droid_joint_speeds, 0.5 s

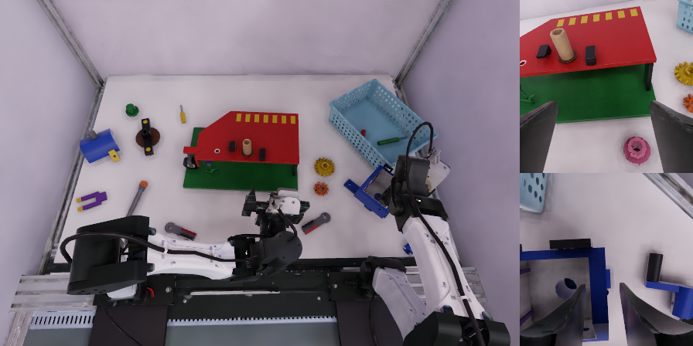R joints -10 52 31 -32 26 27, 211 -405 99, 47 -53 -71, -73 -68 2, 32. L joints -84 103 53 36 -79 -6, 204 -52 178, 100 -7 -3, -8 -99 -12, 85. Camera -89 -10 837, 47 -2 -88, -2 -100 1

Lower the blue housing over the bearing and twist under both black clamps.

[-0.04, 0.05, -0.04, 0.09, -0.02, -0.01, 0.63, 0.00, 0.00, 0.00, 0.00, 0.00, 0.00, 0.00]
